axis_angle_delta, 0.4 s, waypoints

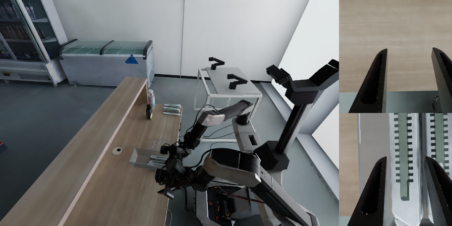R 503 24 44, 65 9 -75, -6 -98 -18, 27. L 500 204 136, 71 -4 -70, -6 -100 0, 33. Camera 422 538 864, 8 -78 -62, -99 -11 0

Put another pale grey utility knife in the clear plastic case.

right position: 0.2 -1.1 4.8; rotation: 0.54 0.43 -0.72 0.3; gripper: 2.6
left position: 0.0 0.0 0.0; gripper: 3.4
